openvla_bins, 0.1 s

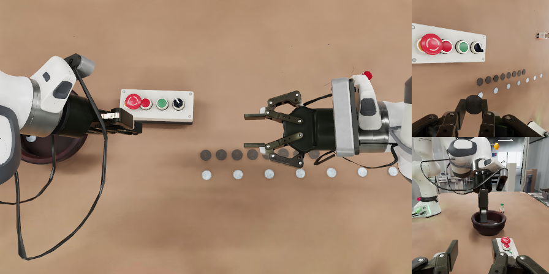R 80 -11 641, -98 2 20, 2 -98 17, 50. L -152 -17 718, 62 15 77, 78 -14 -61, 26. Camera 892, 2 -18 -98

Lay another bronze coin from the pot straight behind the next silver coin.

120 127 128 128 123 129 146 130 128 122 128 142 125 1
